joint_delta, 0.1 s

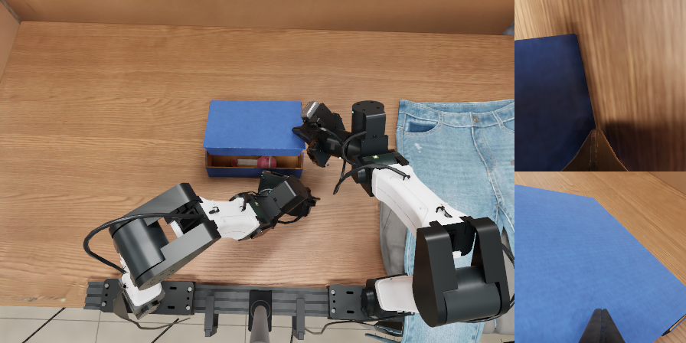R joints 12 88 43 6 -40 -29, 358 -72 149, 47 74 -48, 85 -52 2, 0. L joints -55 110 45 9 -27 56, 284 -32 14, 66 -16 -74, -71 18 -68, 0. Camera -8 6 910, 33 1 -94, 3 -100 0

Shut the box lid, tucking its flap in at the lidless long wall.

R517528471514532505500 L499496502502489501500
